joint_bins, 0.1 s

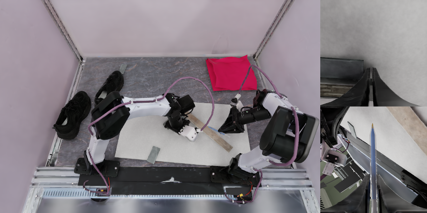R joints -20 90 52 -74 -46 -16, 172 -247 116, -2 77 -64, -22 -63 -75, 9. L joints -57 118 84 -47 16 67, 197 -43 29, -17 -26 -95, -81 59 -1, 2. Camera -139 -13 851, 49 5 -87, 6 -100 -3

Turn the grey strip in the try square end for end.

128 128 128 128 128 128 0 128 128 128 129 129 128 131
